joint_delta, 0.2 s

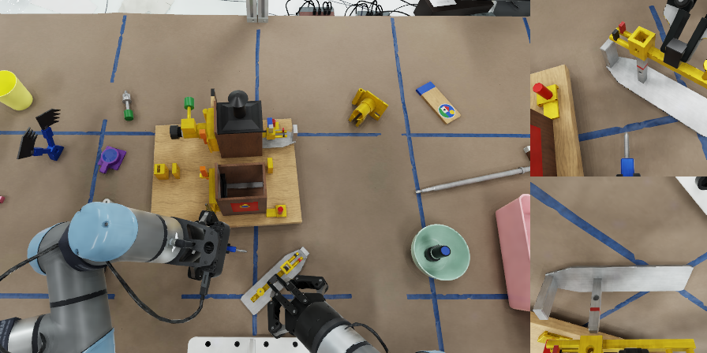R joints -6 -75 110 -46 51 220, 220 -45 102, 54 49 -68, -66 75 1, 16. L joints -19 -113 -104 -125 -103 19, 294 64 75, 6 -43 -90, -97 18 -15, 11. Camera 187 -18 796, 35 -1 -94, 0 -100 1

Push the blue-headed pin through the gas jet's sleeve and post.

R500500500500500500484 L462441597383393771489
